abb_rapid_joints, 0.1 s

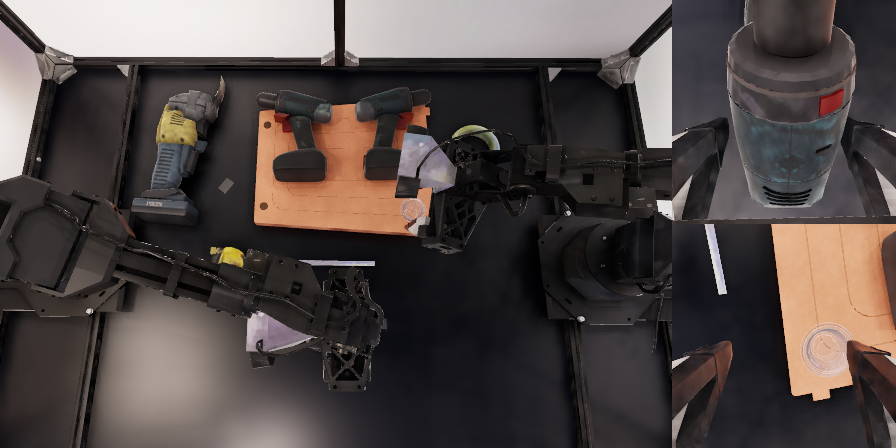R joints -11 -16 39 0 41 0, 65 -123 161, 7 45 -89, 98 -18 -1, 60. L joints -15 31 -24 0 84 165, -124 -19 144, 0 1 -100, 100 2 0, 59. Camera -147 -15 819, 27 2 -96, 2 -100 -1
T_ROB_R: MoveAbsJ [-10.9,-16.3,38.5,0.1,41.1,-0.1], vmax, fine, tool0;
T_ROB_R: g_MoveTo 60.2;
T_ROB_L: MoveAbsJ [-14.8,30.5,-24.2,0.1,84.2,164.5], vmax, fine, tool0;
T_ROB_L: g_MoveTo 58.8;

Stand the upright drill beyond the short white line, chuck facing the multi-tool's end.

T_ROB_R: MoveAbsJ [-15.0,-3.4,26.8,-0.5,60.2,0.0], vmax, fine, tool0;
T_ROB_L: MoveAbsJ [-14.8,30.1,-27.1,0.0,87.6,164.5], vmax, fine, tool0;
T_ROB_L: g_MoveTo 60.2;
